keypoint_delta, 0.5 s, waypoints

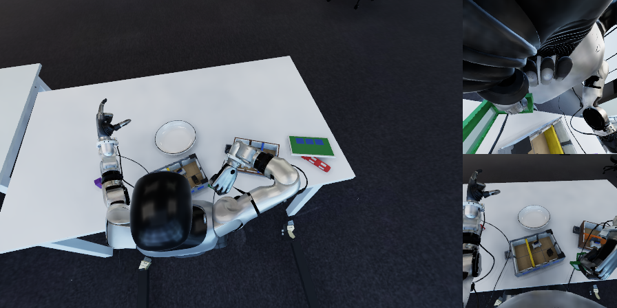R -59 723 288, -61 78 13, 16 -4 99, 7, tips -9 -87 129, -10 -106 128, 0 -81 80, 14 -82 76, 29 -85 72. L -431 634 551, 60 3 80, -70 -46 54, 88, tips -18 37 135, -21 148 127, 0 80 79, 14 84 74, 31 84 74. Camera 831, 0 87 50, 100 0 0

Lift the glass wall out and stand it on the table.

R477502510567536485557536471i500500500m500500500 L500500500500501500500500500
